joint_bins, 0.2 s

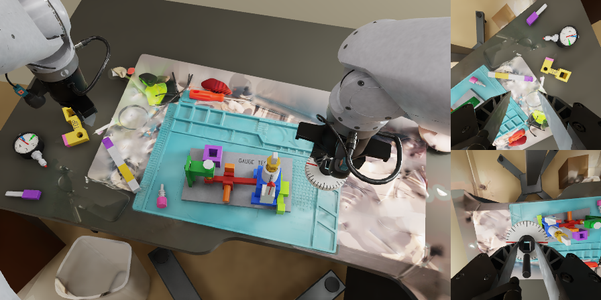R joints 55 -83 -66 -103 29 -34 39, 382 -98 227, 0 -1 -100, 15 99 -1, 26. L joints -41 -57 88 -75 89 -34 47, 455 393 169, -1 0 -100, 62 78 -1, 46. Camera 83 40 790, 47 7 -88, 16 -99 0

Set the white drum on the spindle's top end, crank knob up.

124 122 134 138 130 123 131 0 128 128 128 128 128 128 128 143
